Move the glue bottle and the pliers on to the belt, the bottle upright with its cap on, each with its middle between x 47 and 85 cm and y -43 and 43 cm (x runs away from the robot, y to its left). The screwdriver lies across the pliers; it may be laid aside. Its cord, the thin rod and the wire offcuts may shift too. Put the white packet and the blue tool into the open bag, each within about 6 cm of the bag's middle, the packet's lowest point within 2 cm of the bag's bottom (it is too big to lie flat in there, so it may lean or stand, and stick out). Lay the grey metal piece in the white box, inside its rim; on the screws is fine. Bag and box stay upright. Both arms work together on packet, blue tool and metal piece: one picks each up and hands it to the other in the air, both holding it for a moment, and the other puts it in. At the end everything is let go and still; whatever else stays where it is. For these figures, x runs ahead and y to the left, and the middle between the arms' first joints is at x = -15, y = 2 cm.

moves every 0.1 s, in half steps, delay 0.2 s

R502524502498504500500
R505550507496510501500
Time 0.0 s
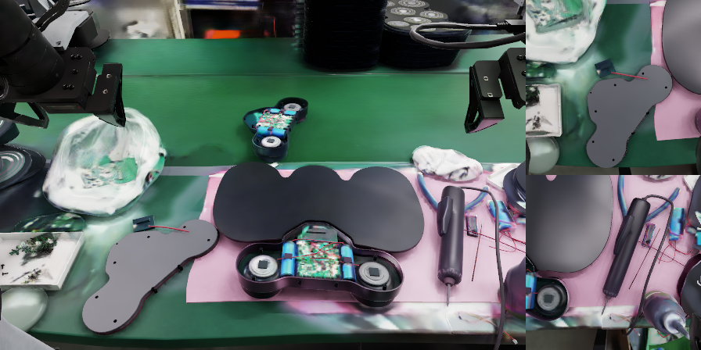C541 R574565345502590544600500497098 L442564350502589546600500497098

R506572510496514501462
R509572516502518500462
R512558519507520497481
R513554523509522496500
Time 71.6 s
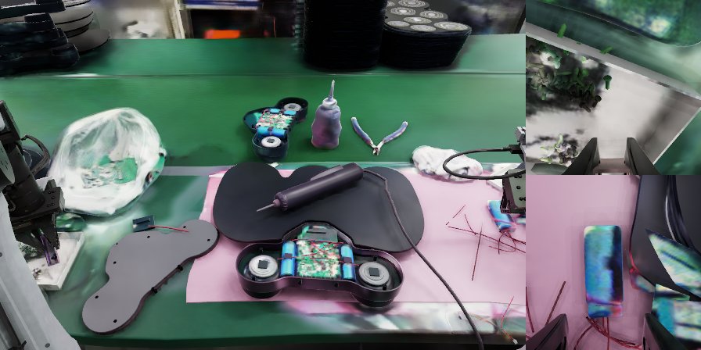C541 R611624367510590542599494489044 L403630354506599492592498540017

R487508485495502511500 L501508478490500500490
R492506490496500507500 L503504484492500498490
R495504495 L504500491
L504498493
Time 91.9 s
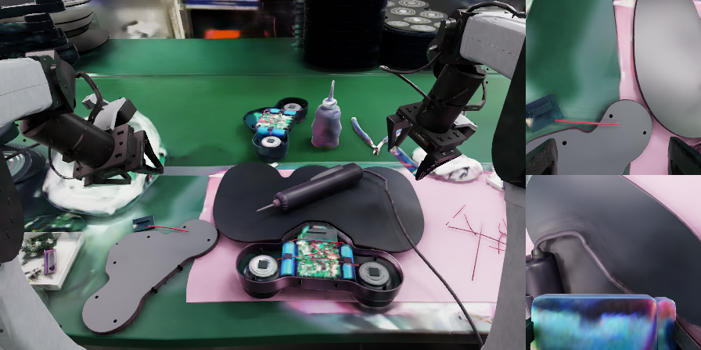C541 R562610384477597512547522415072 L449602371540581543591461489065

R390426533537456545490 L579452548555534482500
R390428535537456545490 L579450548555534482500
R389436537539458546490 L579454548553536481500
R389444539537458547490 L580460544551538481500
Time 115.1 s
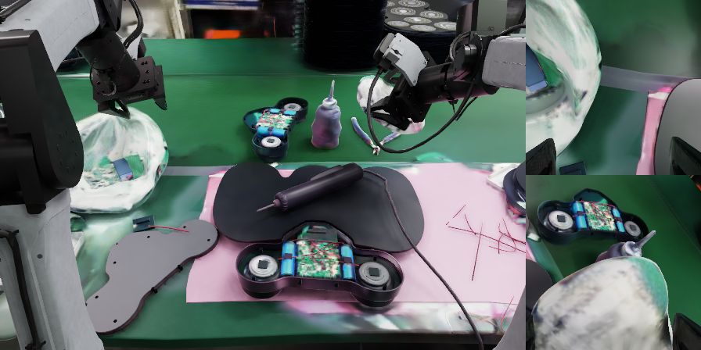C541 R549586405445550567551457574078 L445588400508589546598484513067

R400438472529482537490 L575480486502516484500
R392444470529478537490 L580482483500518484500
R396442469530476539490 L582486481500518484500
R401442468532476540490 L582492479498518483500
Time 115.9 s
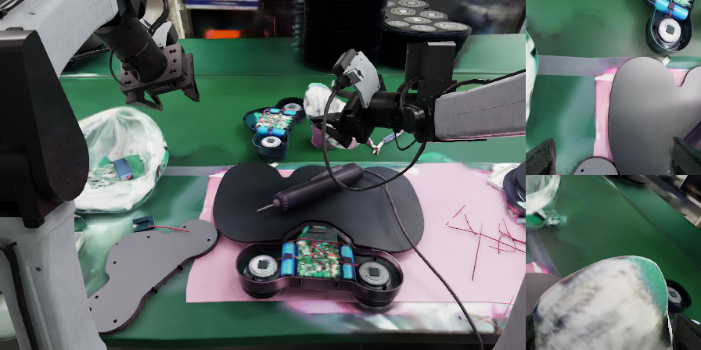C541 R525587399427526563553464577078 L462581394522587545597476499067

R426492471515476526490 L566500488497514485500
R429498470513476525490 L567500486497514485500
R429492468516474528490 L569500485497514485500
R423498467516472528490 L574502481498516483500
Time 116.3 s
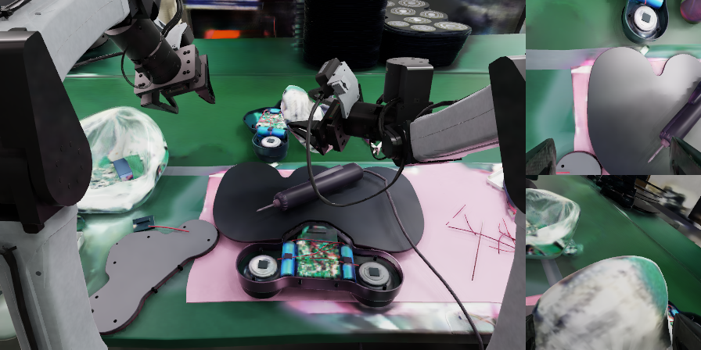C541 R514588397419514557550467580078 L469581392528586543596472494067

R436498465513476523490 L563504485497512485500
R446490466512480521490 L558502488499512485500
R455480470514482520490 L555500494499510485500
R457482470515482518490 L559500495499512485500
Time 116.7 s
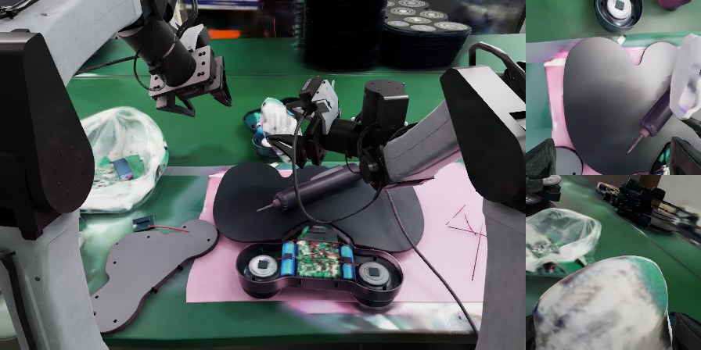C541 R504593395413505549545470584078 L477581388534585539594468489067

R457490470511482515490 L556500496501512486500
R469484475510486512490 L545500500501508488500
R480476479510490510490 L540500503501508488500
R487472483510492508490 L538498504503506488500
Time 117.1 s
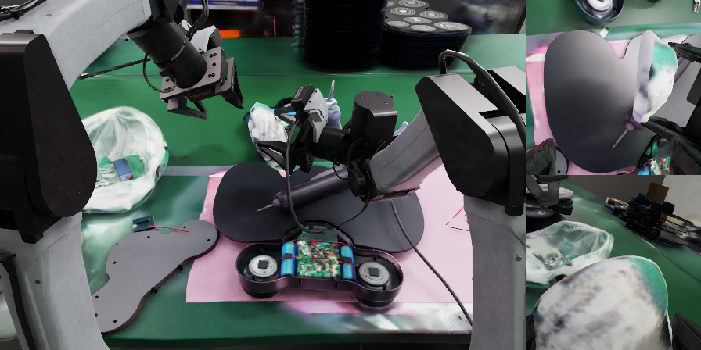C541 R499595393410499544542472586078 L482581386538585537592465485067

R489474483511494506490 L540498505503508488500
R489478485509494506490 L542498503503508488500
R491480486507494506490 L542498505503508488500
R493486486505496505490 L539498507505508489500
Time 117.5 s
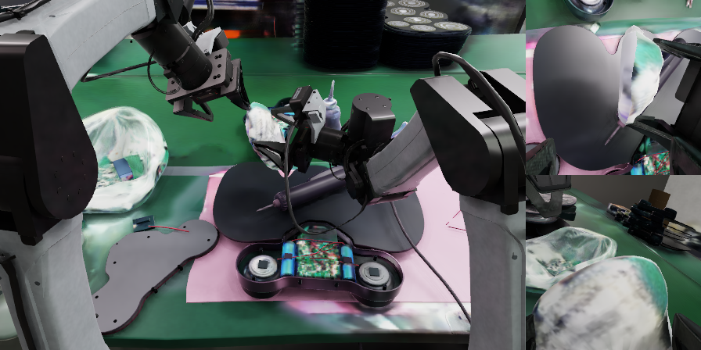C541 R498594392409497542541471586078 L485581385540585535592463484067

R494490490 L533498507504506491500
R497496493 L528498510504504491500
R499502496 L524496511504504491500
R500506498 L524498513504504491500
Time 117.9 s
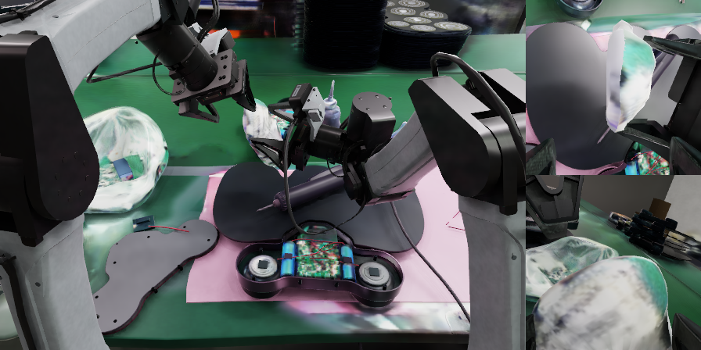C541 R497591391409493540540469586078 L487581384542584534591462482067

R502504498 L524498513506504491500
L522498513506504493500
L520500511504504493500
L515498507503502495500
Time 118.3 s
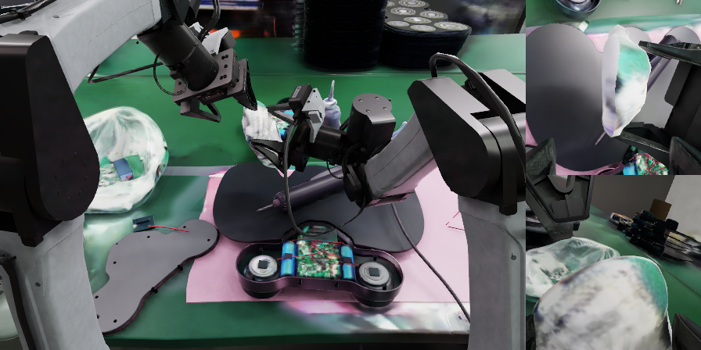C541 R497592390409493540540470586078 L488581384543584534590461482067

L507502506
L503504505
L500504502
L500504500
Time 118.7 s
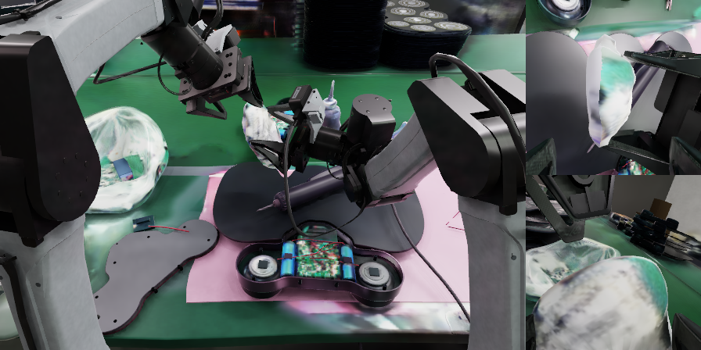C541 R497592390409493540540470586077 L490580385546581536589459480067

L500504500
L500504500
L498504500
L498504500
L498504500
L498504500
L498504500
L498504500
L498504500
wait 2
L510528512
L522550521498502502500
L521548523
L524550530
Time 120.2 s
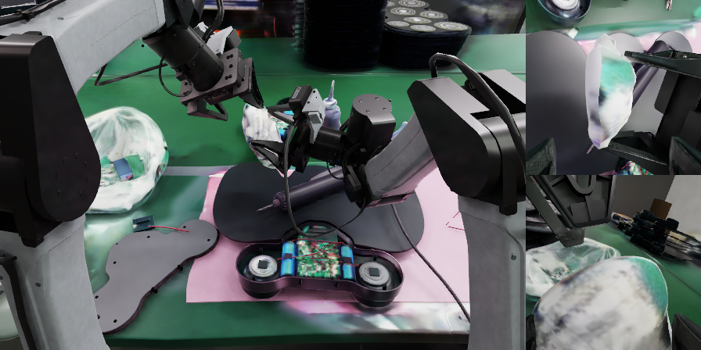C541 R497592390409493540540470586077 L491582385546582535589459480067

L520548531
L520548529
L517542526
L513536525
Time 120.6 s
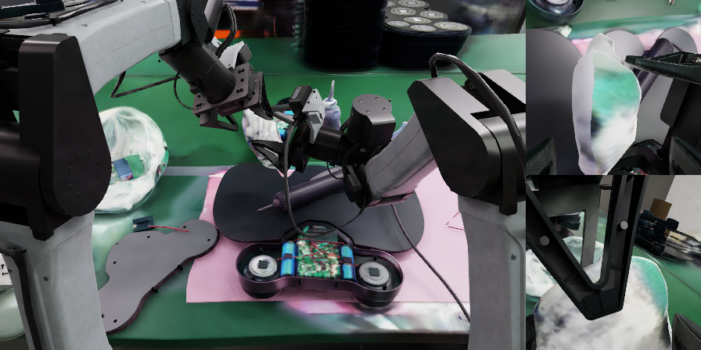C541 R497592390409493540540470586077 L494588388547582533588458479067

L509530525
L505530524501496504500
L506532520501496504500
L504532519501496504500
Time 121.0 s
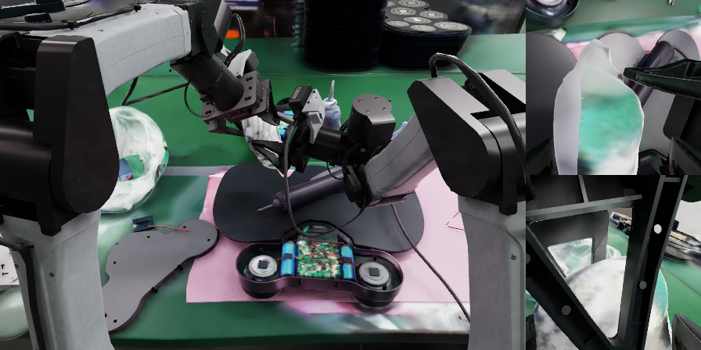C541 R497592390409493540540470587077 L497592389548581534588457478067

L504532517499496504500
L504530519499496504500
L502526517499496506500
L499522514499496506500
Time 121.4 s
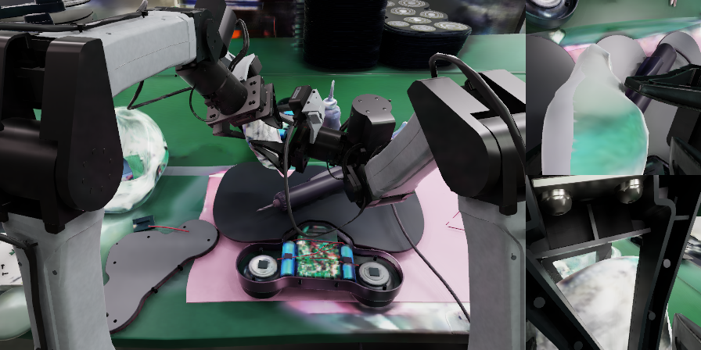C541 R497592390409493540540470587077 L498594391548581534588457478067

L497518512501496506500
L495514511
L495514511
L496514509
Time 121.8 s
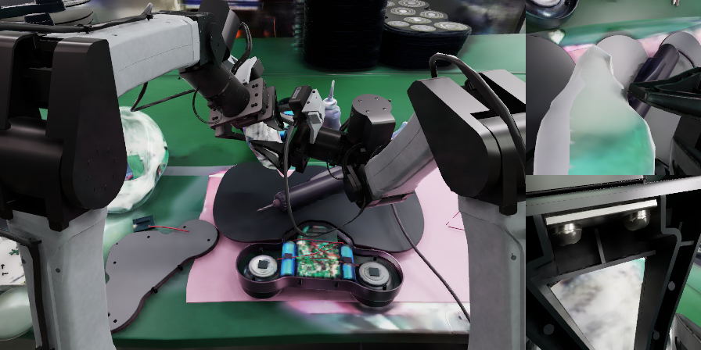C541 R497592390409493540540470587077 L499596391547581534588458479067

L496514507499498504460
L499512506500498502460
L499506504500500500466
R500496500 L495504505500498502482
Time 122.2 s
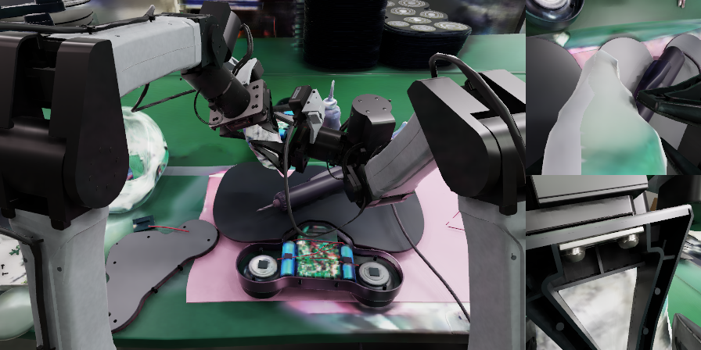C541 R497592390409494540540470587077 L499597392546582534589459479040

R500496500 L495504503500498500483
R500496500 L497504503500498500483
R500494500 L497502503
R500494500 L497502503
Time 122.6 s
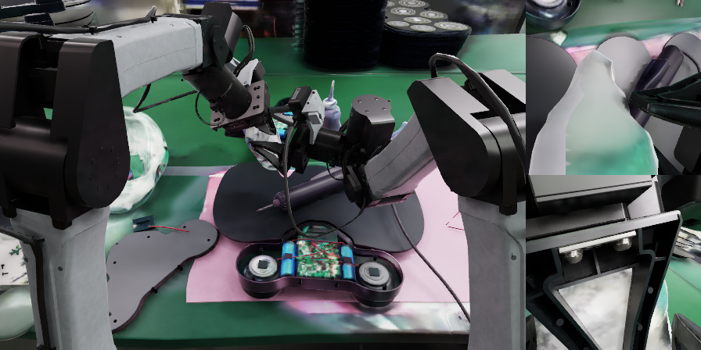C541 R497593390409494540540471587077 L499597392546582534589459479032

R500494500 L497502503
R500494500
R500494500
R500494500
R500494500
R500494500
R500494500
R500496500
R500496500
R500494500
R500494500
R500496500
R500496500
R500496500
R500496500
R498496500
R498496500
R500496500
R500496500502498500522
R500496498502498500522
R502500500500500500516
R504508501 L504484491
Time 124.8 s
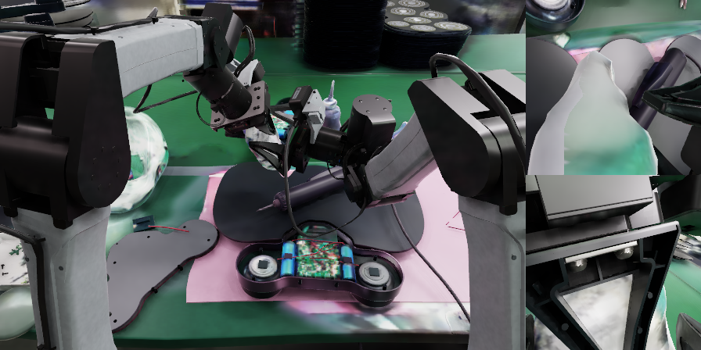C541 R497592390409493540540469586089 L499598393545582535589460481032

R529500496492500498500 L504476491502506498490
R556490490492500498500 L504476491502506498490
R556492488490500498500 L504478491502506498490
R568498488488500497500 L482468490
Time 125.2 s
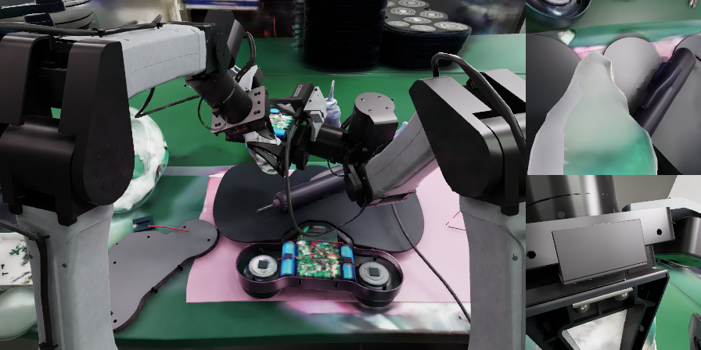C541 R498589389408491539540466585097 L499600393544583534590460482032

R569508486484498498500 L458458487504504501490
R572514487480496498500 L444450486
R568514490480498500500 L428434492507494504490
R556514490482496500500 L425426496508490510490
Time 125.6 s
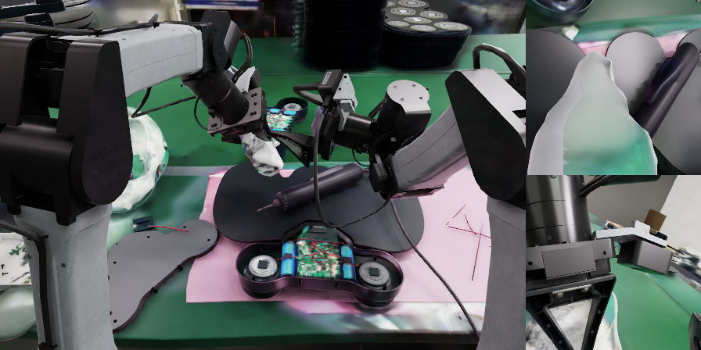C541 R509583388409490540541463583097 L496600392543584533590461482032

R546518488480494500500 L425424498509486514490
R531524488480496500500 L441438497507488514490
R520524492482496500500 L431442495506486518490
R508528493481498502500 L423442497505482522490
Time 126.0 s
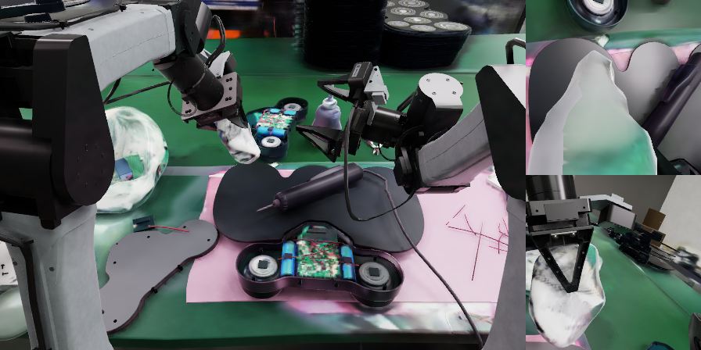C541 R519580388409490540540462583097 L485593393538584538592464486031

R503530497481498502500 L410436501507478524490
R504530499481500502500 L424446500508482520490
R504532501481500502500 L423450497505480522490
R503530503484500500500 L419450494505480524490
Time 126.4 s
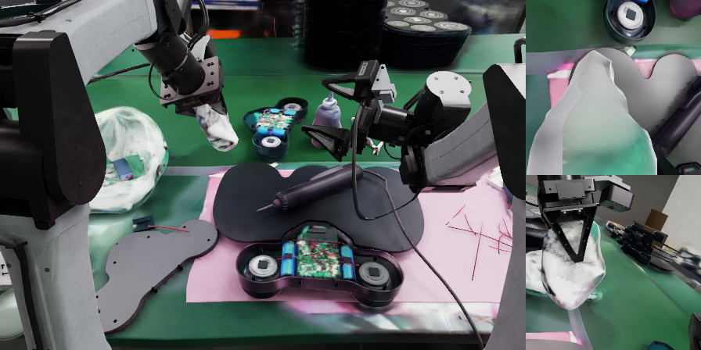C541 R520580387408490538539463584097 L476586395528586542596472493031

R505524503485500501500 L406440500507476526490
R503522505488502499500 L422452499505480522490
R503520505490502500500 L416470498503478523490
R499514504492500500500 L411488497500478527490
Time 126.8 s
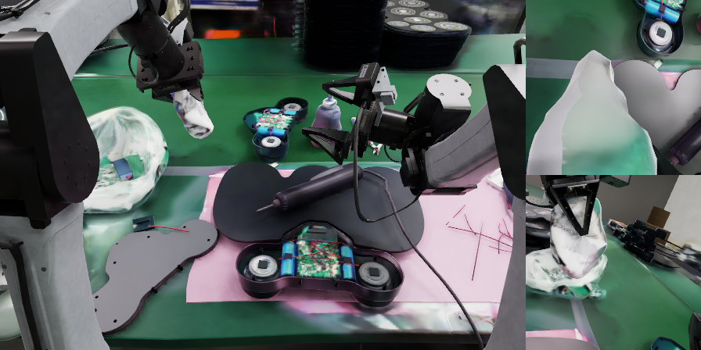C541 R520581386408491538539465585097 L467581395519587546598479500031

R499508504 L402490499502474529490
R499506504 L393498503503472531490
R499504504 L392506505503472531490
R500504502 L394514507503472531490
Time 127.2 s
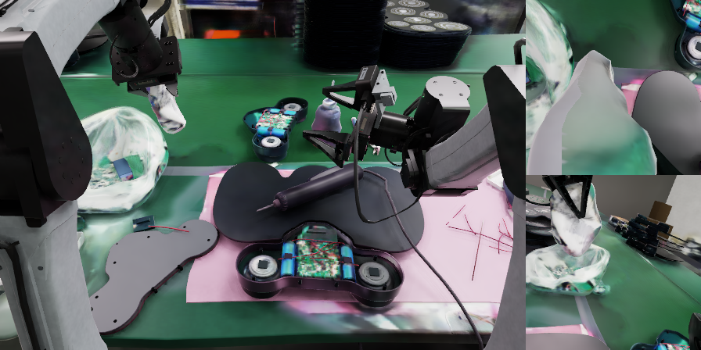C541 R520583386408493539539469587097 L454578396504587549599489512032

L391524511503470531490
L393526513505470532490
L392526517507470532490
L419516515507478526490
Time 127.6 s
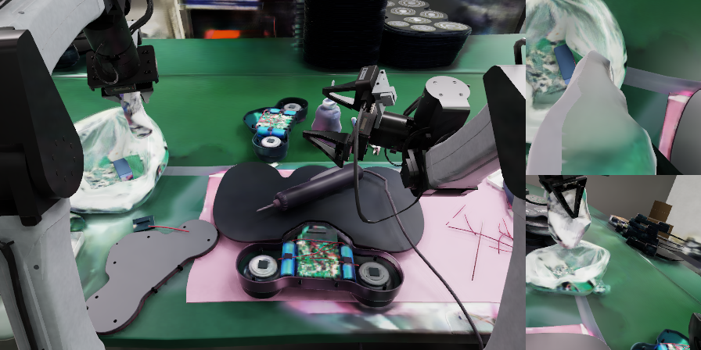C541 R520583386408493539539470587097 L440582396487587547597501524032

L424526518503480525490
L425540522499478524490
L432550522495480521490
R500496502 L438570521488482518490
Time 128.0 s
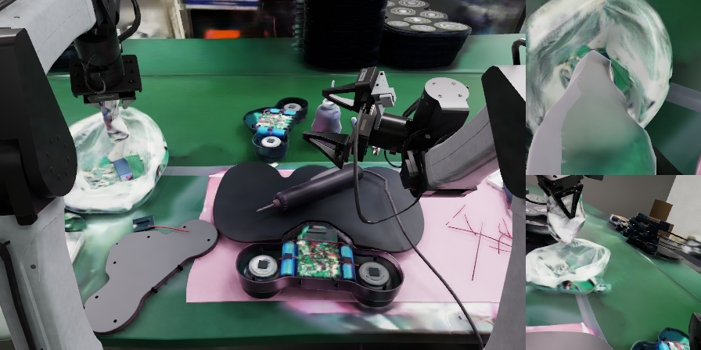C541 R520584386408493539539470587097 L430584397474584547594510534032

L450578522484482515490
L458580523483484513490
R500496500 L464576525483484511490
R500496500 L465562527487484512490
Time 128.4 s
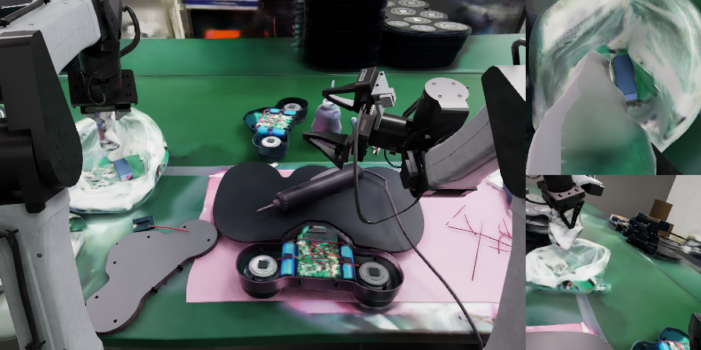C541 R520584386408493539539470587097 L424593400467586540591518538032

R500496500 L466552523487484512490
R500496500 L471534512492486510490
R500496500 L472536506488486510490
R500496500 L473538500486486507490
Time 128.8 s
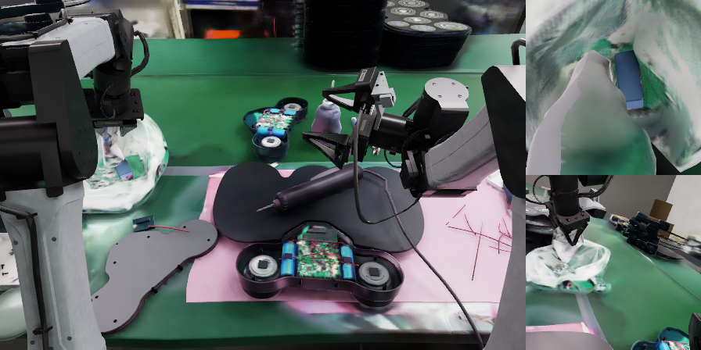C541 R520584386408493539539470587097 L422604404464587532589522539032

R500496500 L474542505486486507490
R500496500 L477538495486488507490
R500496500 L477534491486488507490
R500496500 L477528493488490508490
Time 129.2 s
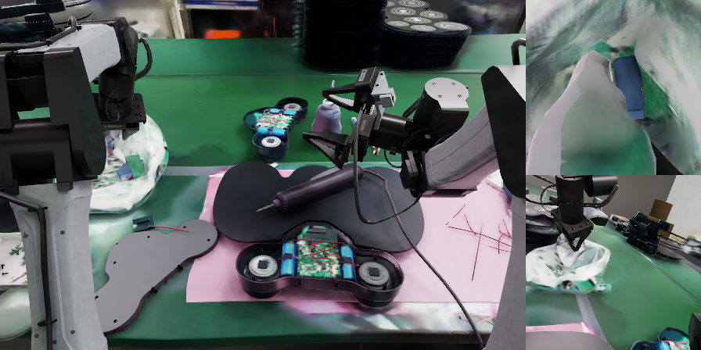C541 R520584386408493539539470587097 L421608407463588529588524541032

R500496500 L476526497488490508490
R500496500 L477530495488490510490
R500496500 L477532491486488509490
R500496500 L478532489486488509490
